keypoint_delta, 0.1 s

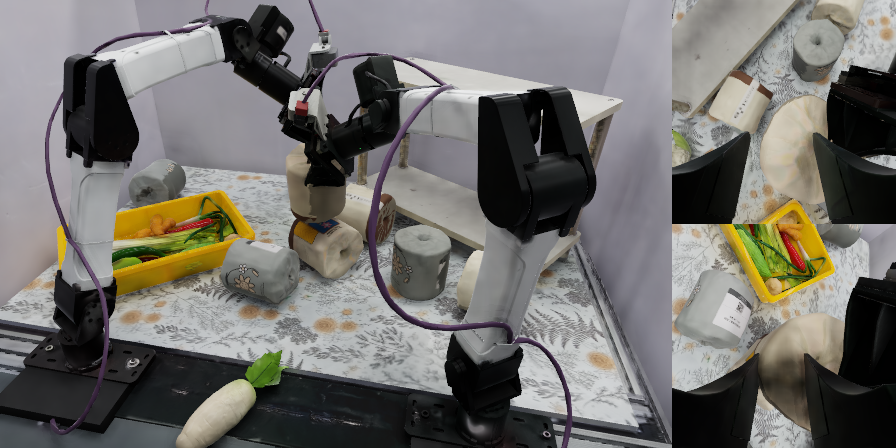R -46 351 766, -84 46 30, 6 -46 89, 40. L -24 310 840, 83 56 -5, -10 6 -99, 62. Camera 597, 0 52 86, 100 0 0

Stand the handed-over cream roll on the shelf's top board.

R499495501501478541496513469 L500503502496507499497502508
